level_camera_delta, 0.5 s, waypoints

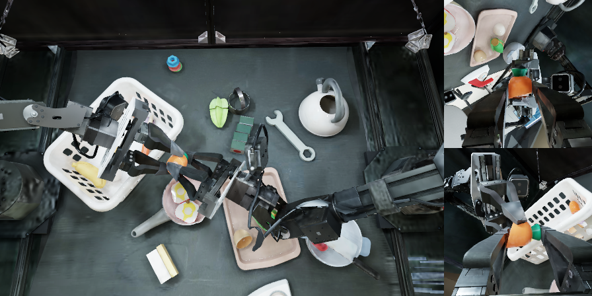R -78 501 135, -86 -3 51, 34 71 61, 38. L -87 494 134, 82 55 -15, 52 -61 60, 29. Camera 701, 0 95 31, 100 0 0

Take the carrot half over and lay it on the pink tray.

R502500499500500500462 L498499501500500500516
